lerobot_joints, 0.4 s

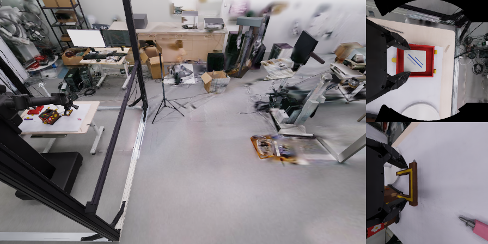R joints -61 -41 98 -64 149 -5 -40, 456 -179 30, 3 48 -87, -100 7 0, 98. L joints -48 38 -56 -64 95 55 38, 518 295 58, 26 1 -97, 6 -100 0, 77. Camera -1253 -1711 1713, 67 -1 -74, -2 -100 0
{"right_j1.pos": -60.7, "right_j2.pos": -40.6, "right_j3.pos": 98.1, "right_j4.pos": -64.4, "right_j5.pos": 148.7, "right_j6.pos": -5.0, "right_j7.pos": -40.2, "right_grip.pos": 90, "left_j1.pos": -48.3, "left_j2.pos": 38.3, "left_j3.pos": -56.0, "left_j4.pos": -64.1, "left_j5.pos": 95.5, "left_j6.pos": 54.9, "left_j7.pos": 38.2, "left_grip.pos": 71}

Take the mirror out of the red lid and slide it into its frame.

{"right_j1.pos": -63.3, "right_j2.pos": -47.8, "right_j3.pos": 98.8, "right_j4.pos": -78.2, "right_j5.pos": 149.6, "right_j6.pos": -9.6, "right_j7.pos": -36.4, "right_grip.pos": 53, "left_j1.pos": -47.7, "left_j2.pos": 40.1, "left_j3.pos": -56.7, "left_j4.pos": -70.1, "left_j5.pos": 94.6, "left_j6.pos": 55.8, "left_j7.pos": 39.6, "left_grip.pos": 33}
